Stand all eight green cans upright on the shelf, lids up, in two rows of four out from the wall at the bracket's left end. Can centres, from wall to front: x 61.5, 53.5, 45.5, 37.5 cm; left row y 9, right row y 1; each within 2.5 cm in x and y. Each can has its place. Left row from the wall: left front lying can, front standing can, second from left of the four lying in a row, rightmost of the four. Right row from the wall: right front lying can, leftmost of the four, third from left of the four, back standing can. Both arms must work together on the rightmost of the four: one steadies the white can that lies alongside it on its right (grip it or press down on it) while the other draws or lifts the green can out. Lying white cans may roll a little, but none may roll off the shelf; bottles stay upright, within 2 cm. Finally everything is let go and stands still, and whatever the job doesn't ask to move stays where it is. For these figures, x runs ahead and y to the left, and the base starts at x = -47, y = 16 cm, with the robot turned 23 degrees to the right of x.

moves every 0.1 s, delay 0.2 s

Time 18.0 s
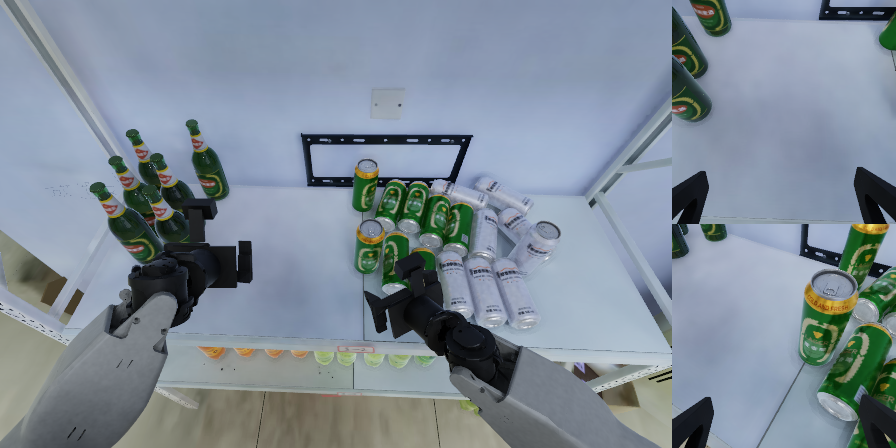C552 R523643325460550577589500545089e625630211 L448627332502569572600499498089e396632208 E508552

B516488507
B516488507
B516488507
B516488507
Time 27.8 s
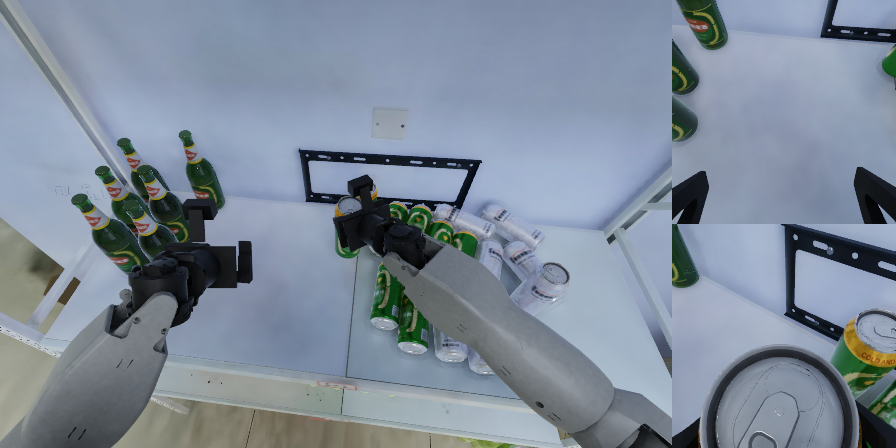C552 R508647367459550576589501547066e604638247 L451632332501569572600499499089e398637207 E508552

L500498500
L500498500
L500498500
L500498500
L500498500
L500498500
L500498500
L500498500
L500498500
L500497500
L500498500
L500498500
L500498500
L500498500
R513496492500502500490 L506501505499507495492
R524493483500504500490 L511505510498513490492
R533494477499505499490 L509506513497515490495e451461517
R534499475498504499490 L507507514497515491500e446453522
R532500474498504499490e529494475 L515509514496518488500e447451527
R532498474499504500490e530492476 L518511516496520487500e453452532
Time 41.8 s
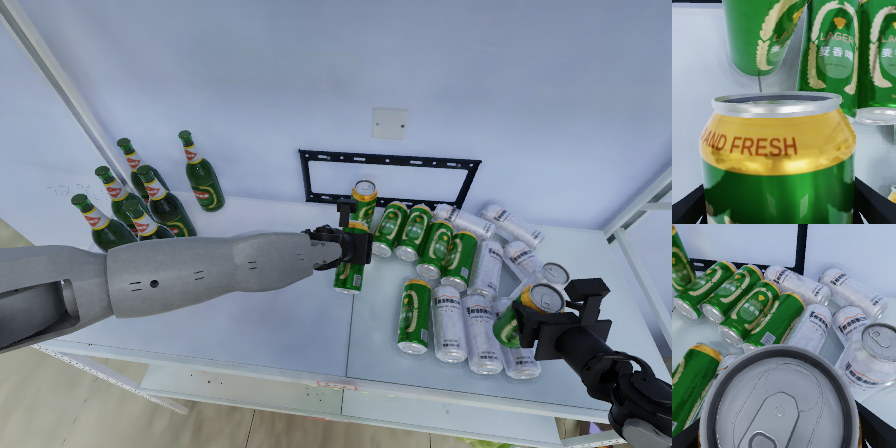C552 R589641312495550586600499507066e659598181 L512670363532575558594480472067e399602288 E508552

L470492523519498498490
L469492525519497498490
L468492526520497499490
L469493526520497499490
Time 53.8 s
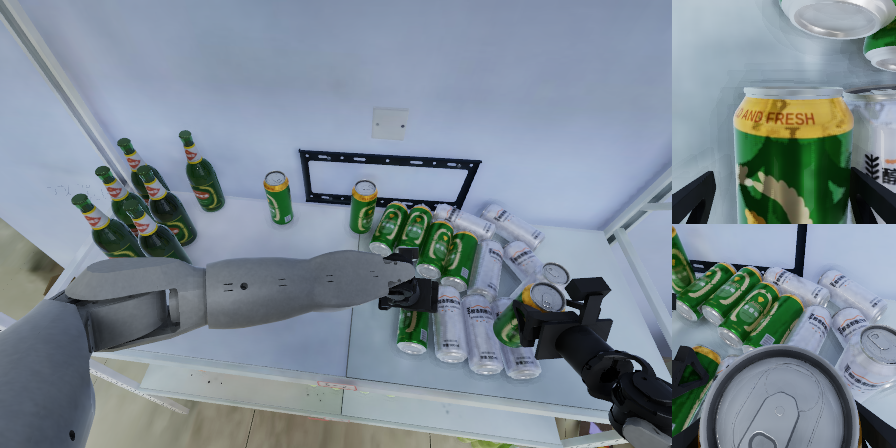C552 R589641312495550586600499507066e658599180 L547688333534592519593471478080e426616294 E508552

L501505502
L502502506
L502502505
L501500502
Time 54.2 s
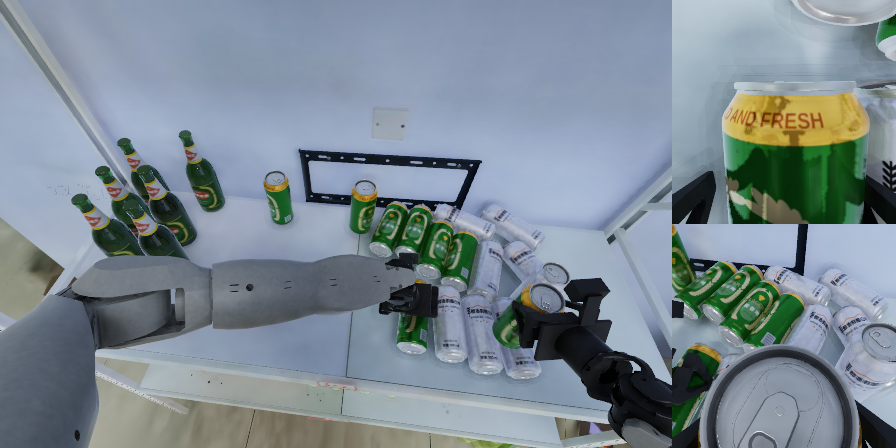C552 R589641312495550586600499507066e658599180 L548692332534592519593471478080e428615295 E508552

R500498501 L501499501
hold
hold
R500498500
R500498500
R500498500
hold
hold
hold
L500498500
R500498500
R500498500
R500498500
R500498500
R500498500 L500498500
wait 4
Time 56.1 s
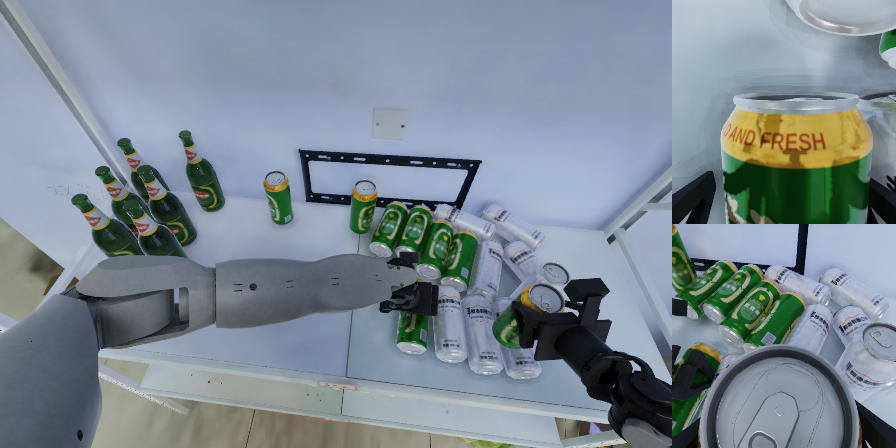C552 R589641312495550586600499507066e658599180 L548692333533592519593471478080e429616295 E508552

hold
hold
R500498500
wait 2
L500498500500500500460
L500498499500500500460
L498499500501500501460
L499499500500500500460
L499498501500500500460
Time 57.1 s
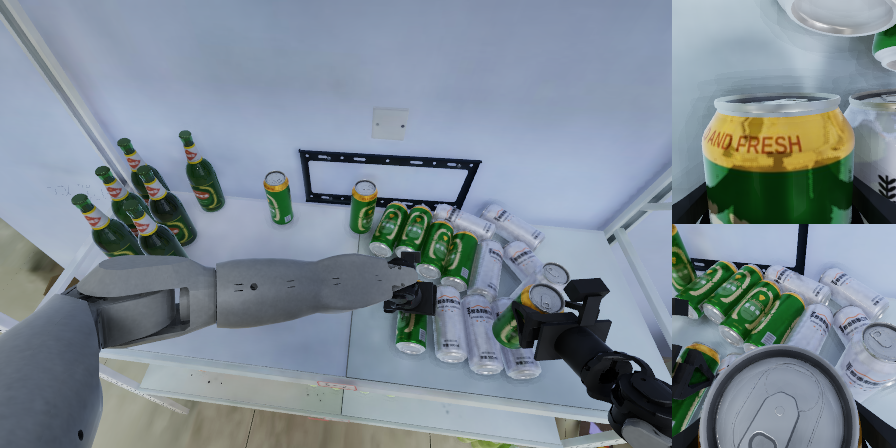C552 R589641312495550586600499507066e658599180 L549692333534592519593470478067e429616295 E508552

L500498500500500500460
L499491502
L497483505
L491472506
L491460507
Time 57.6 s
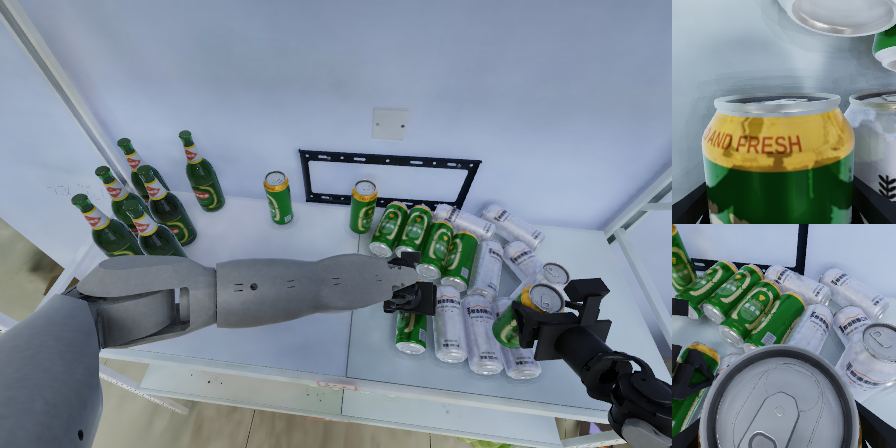C552 R589641312495550586600499507066e658599180 L548692333533592519593471478067e428615295 E508552

L496456508501500497490
L497459510502500497490
L500474505
L503486501
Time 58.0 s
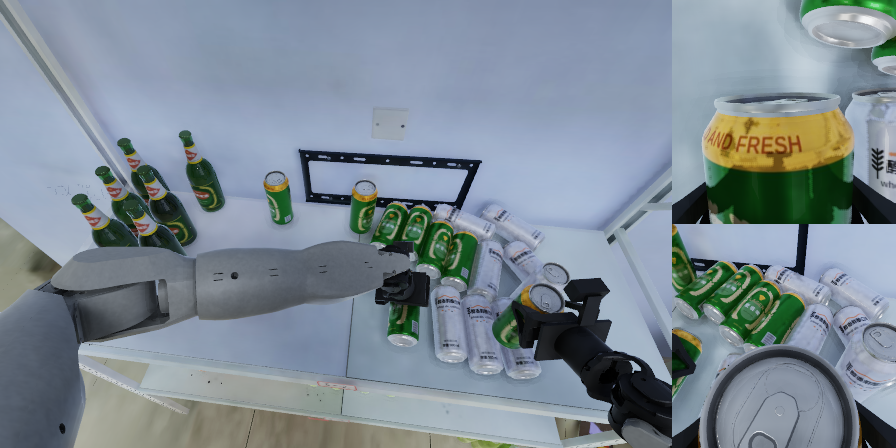C552 R589641312495550586600499507066e658599180 L543682335531593520594473479067e423612296 E508552

L504492501
L505492501
L505492501
L505492501
L504492501
L504493501
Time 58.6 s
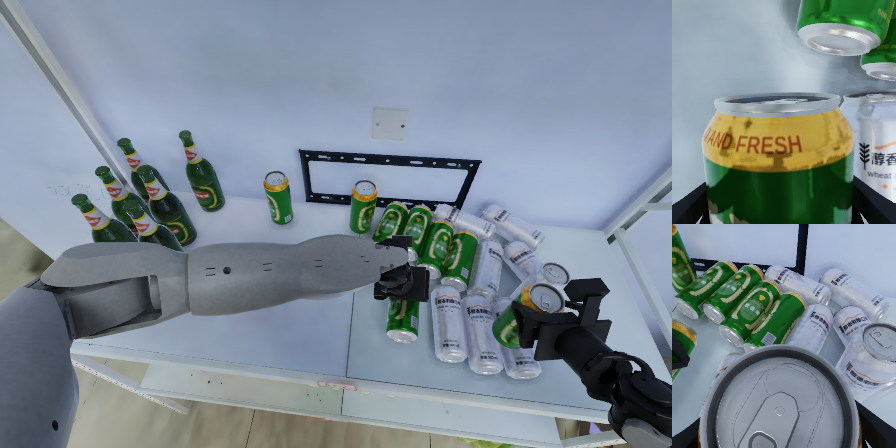C552 R589641312495550586600499507066e658599180 L542679335532593520594473479067e422610297 E508552

L503495501
L501496501
L500498500
hold
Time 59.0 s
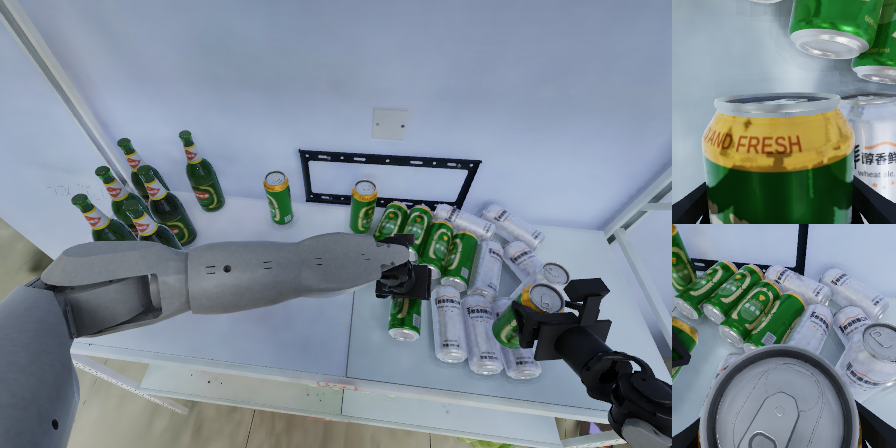C552 R589641312495550586600499507066e658599180 L543678336533592520593472478067e422610297 E508552

hold
L490496511507499500490
L480493523515498499490
L472492529519497499490
L465494532519495500490
L467494531518495500490
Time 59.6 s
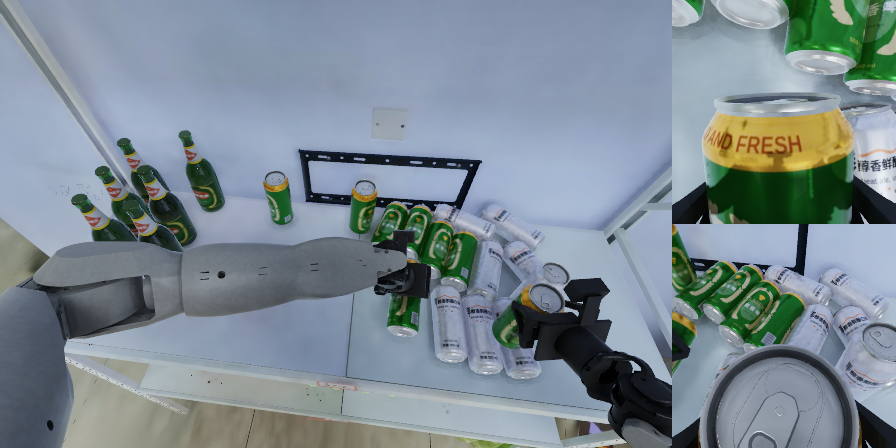C552 R589641312495550586600499507066e658599180 L541676340535588531593472474067e419609296 E508552

L471491529518496499490e479489494
L473491527518497499490e480492492
L472490528519497499490
L470488530519496499490
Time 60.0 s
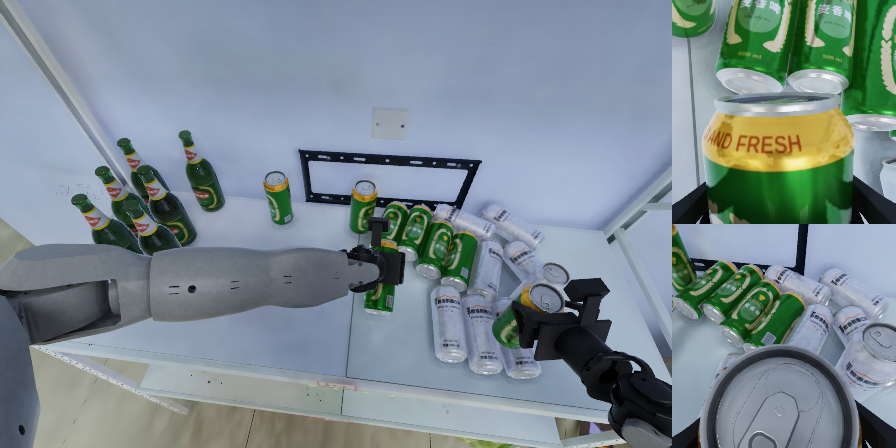C552 R589641312495550586600499507066e658599180 L529674352533577554594478473067e410606293 E508552

L469491527518496499490
L468491526518496500490
L468490526518496500490e485504483
L469489527518496499490e487506483
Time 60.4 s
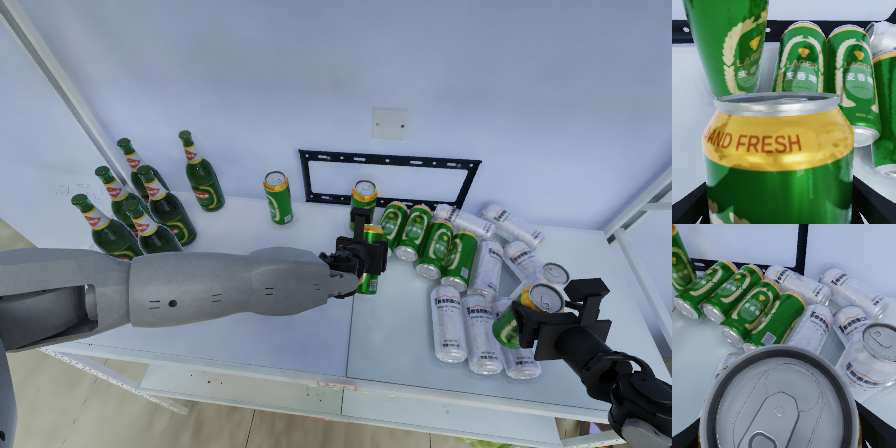C552 R589641312495550586600499507066e658599180 L520669362533560573594484471067e404605290 E508552

L469491526519496498490
L470494526519496500490
L471492528520496500490
L474490531521497499490e501510490
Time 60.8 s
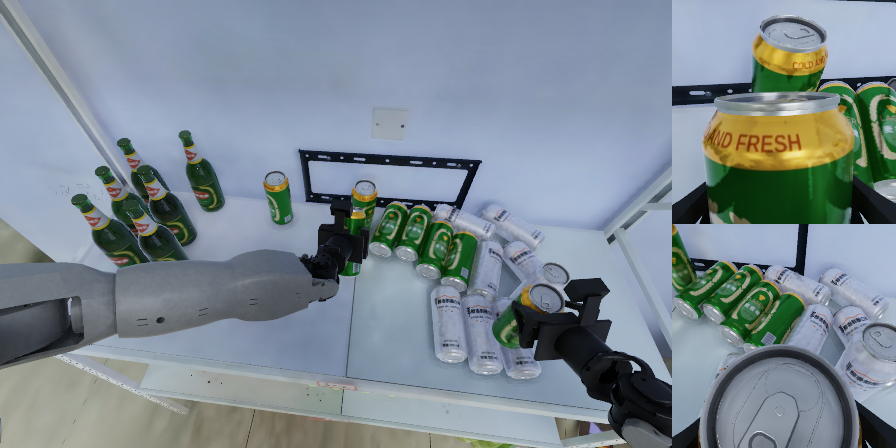C552 R589641312495550586600499507066e658599180 L510665373530540587595489472067e400606285 E508552

L476489531522497498490e504513490
L477495527521496498490
L481500524520496499490
L484497526521497499490
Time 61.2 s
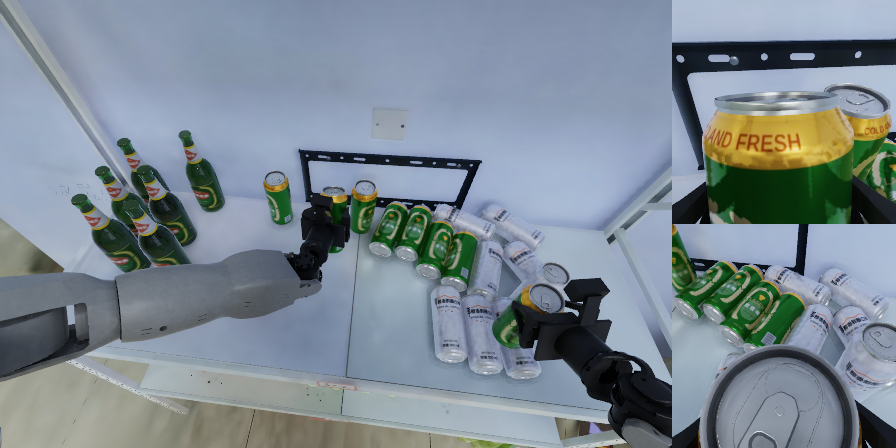C552 R589641312495550586600499507066e658599180 L500660386527513596596496474067e400610283 E508552

L484493528521497498490e523521497
L483497528518497499490e524522494
L483506522513498499490
L490511510507499500490
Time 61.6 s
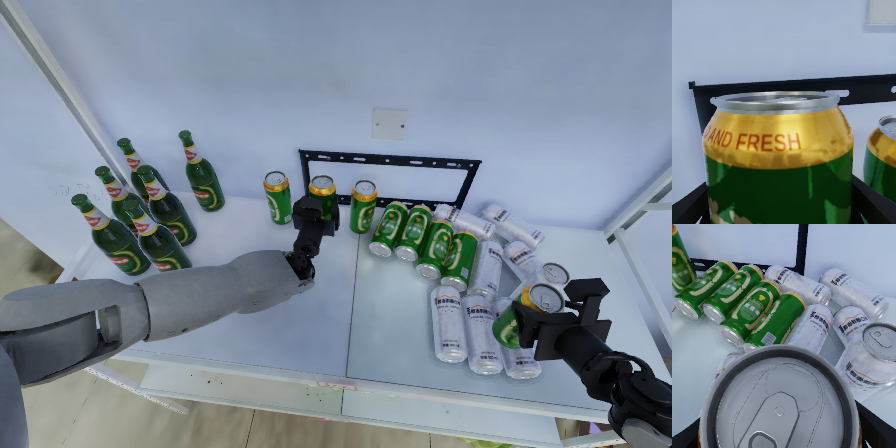C552 R589641312495550586600499507066e658599180 L493658397523486596597502477067e407615283 E508552

L492509506504500500490
L493504507503500499490e510512492
L491502510503500499490e510512491
L491505504
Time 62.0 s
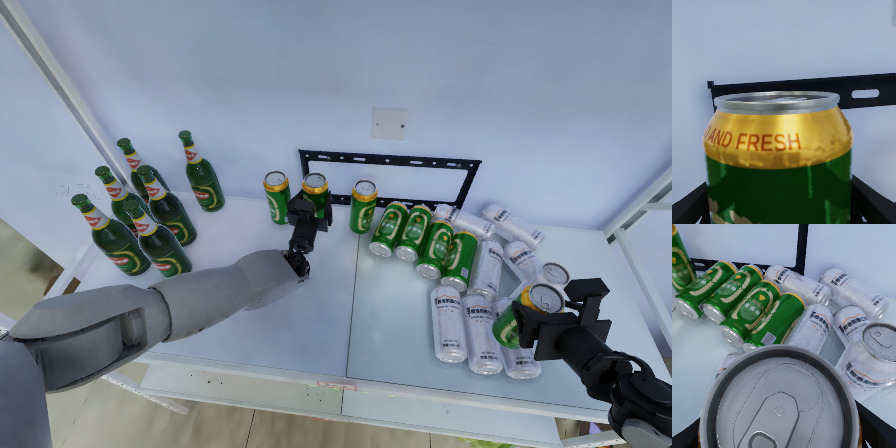C552 R589641312495550586600499507066e658599180 L489662402522478595597504478067e413620282 E508552

L495510499
L497507499
L497503501
L498500501e507508492
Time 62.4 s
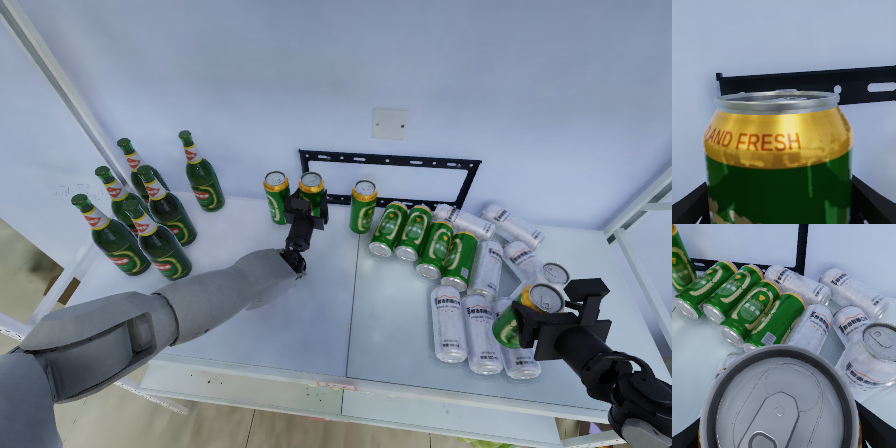C552 R589641312495550586600499507066e658599180 L486665405522477595598504479067e415624280 E508552

L497501500e507510490
R500498501 L497506498
L499509495
L499504497
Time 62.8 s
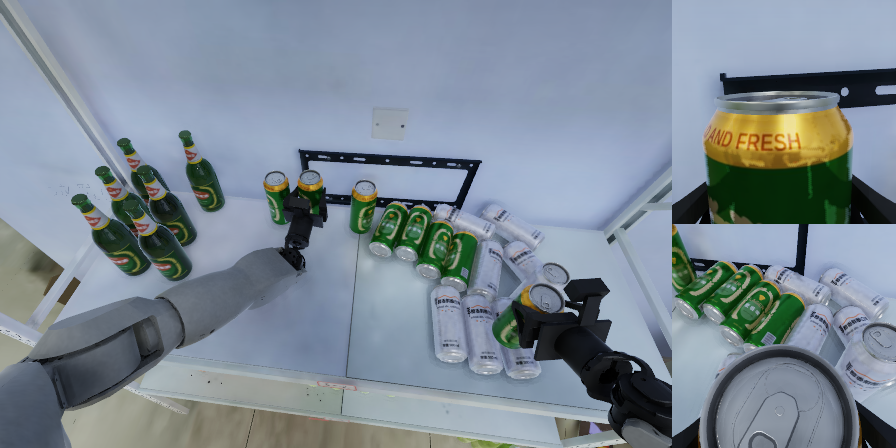C552 R589641312495550586600499507066e658599180 L486666407521476595598503479067e417626278 E508552

hold
Le503504495
L499500498e502503495
L499501496
